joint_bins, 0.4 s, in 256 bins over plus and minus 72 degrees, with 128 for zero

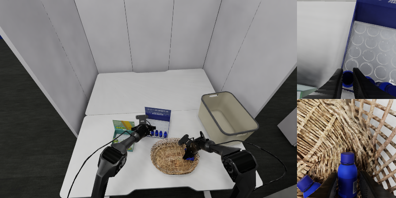R joints 15 105 -50 -7 27 -16, 326 -220 40, 21 4 -98, 62 -78 11, 30. L joints -32 128 -94 38 33 -62, 504 73 91, 61 1 -79, 0 -100 -1, 14. Camera -90 43 994, 70 -1 -72, -5 -100 -3

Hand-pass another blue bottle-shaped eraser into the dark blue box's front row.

128 128 128 128 128 128 76 128 128 129 129 127 126 0
